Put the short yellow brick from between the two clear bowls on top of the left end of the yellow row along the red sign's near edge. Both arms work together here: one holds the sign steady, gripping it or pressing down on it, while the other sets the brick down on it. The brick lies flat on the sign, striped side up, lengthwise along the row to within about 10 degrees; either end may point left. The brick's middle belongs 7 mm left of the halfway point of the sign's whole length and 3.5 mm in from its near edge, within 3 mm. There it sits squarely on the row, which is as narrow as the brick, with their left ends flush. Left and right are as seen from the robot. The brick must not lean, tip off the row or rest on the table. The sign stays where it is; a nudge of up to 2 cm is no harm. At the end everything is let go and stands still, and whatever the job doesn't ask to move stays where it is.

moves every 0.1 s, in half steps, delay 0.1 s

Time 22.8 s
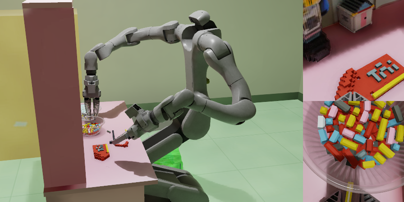C520 R417697705501598479401497484019e474604783 L457684606427561529537500593000e601637592 E500533

R502506499e496492499
R502504499
R493494496
R497496497
hold
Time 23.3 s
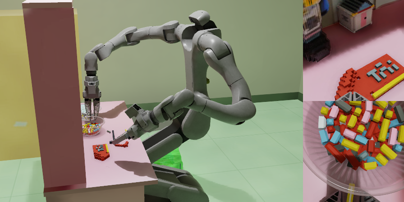C520 R418698705501598479401498484019e473604783 L457684606427561529537500593000e601637592 E500533

hold
hold
R502504501
R500506500
R499514498
R501520496
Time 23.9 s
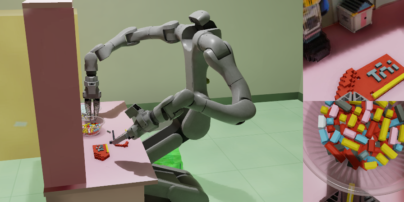C520 R417699705501598479401498484019e473604783 L457684606427561529537500593000e601637592 E500533

R504524495
R504524495
R503518497
R504512499
R502508499
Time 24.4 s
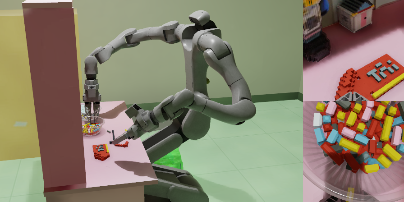C520 R417703704501598479401498484019e473606781 L457684606427561529537500593000e601637592 E500533

R502508499
R502506499500502500494
R502506501500502500494
R504504501500500500489
R502502501500500500493
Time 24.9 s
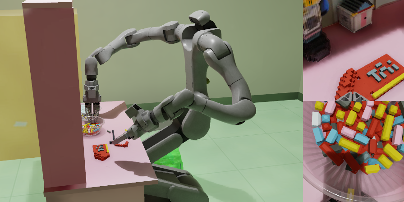C520 R417704704501598479401497484010e473606781 L457684606427561529537500593000e601637592 E500533

hold
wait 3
R502500501
R502496501
R505486506
R506476508
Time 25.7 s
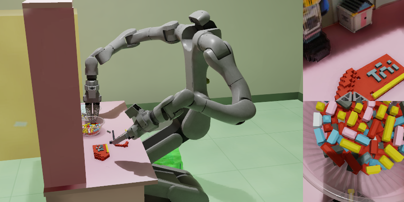C520 R418704704501598479401497484005e474606782 L457684606427561529537500593000e601637592 E500533

R511460514
R516450515
R516440517
R513436519
R509432519
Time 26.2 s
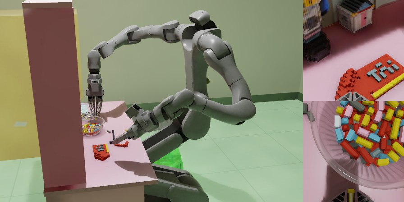C520 R422694708501598479401498484005e475601787 L457684606427561529537500593000e601637592 E500533

R505430518e504458520
R500444513e500462513
R494454507
R497476503
R499492502
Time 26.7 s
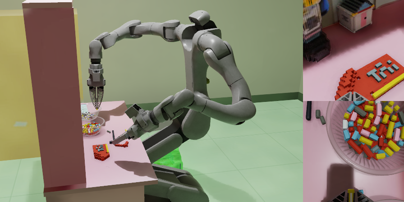C520 R423682711501598479401497484005e477595791 L457684606427561529537500593000e601637592 E500533

hold
hold
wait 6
R506500493 L498504501500496500500
R511500484 L497508503500494500500
R522500467 L496518507500486500500
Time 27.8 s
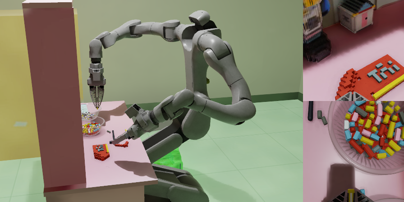C520 R425682711501598479401498484005e476594790 L456684606426561528535500593000e601638593 E500533

R529500452 L495528509500480500500
R538502442 L494528513502480501500
R540504437 L495528511502480501500
R539504441500496500500 L495524509500482500500
R535504437 L498520508501486498500
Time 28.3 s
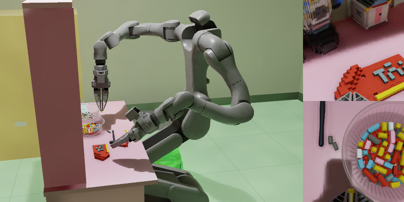C520 R433682699501598479401498484005e472596785 L455690609422561516520500598000e602644601 E500533

R531504432 L498516506501488498500
R531506432e472502446 L497514503500490500500
R527506431e472500441 L497508503502494501500
R513498427501496502500 L499504502
R513498422 L500504500500496500500
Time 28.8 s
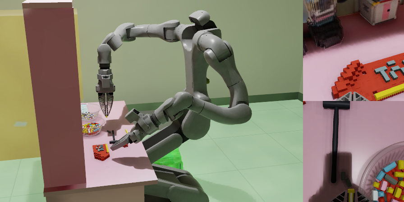C520 R440683683502598480401498483005e466597773 L454693610422561511513499599000e602648607 E500533

R509500448
R510504451
R511504436
R515506423
R515510423498496499500e490494430
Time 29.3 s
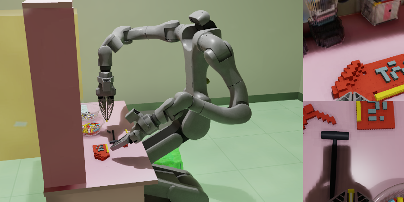C520 R443683668501598480402498482005e463599758 L454694610421561509511499599000e602649608 E500533

R515512421e491490431
R501502427 Le503494490
R507510429 Le503494490
R509518428
R509518436e504492439
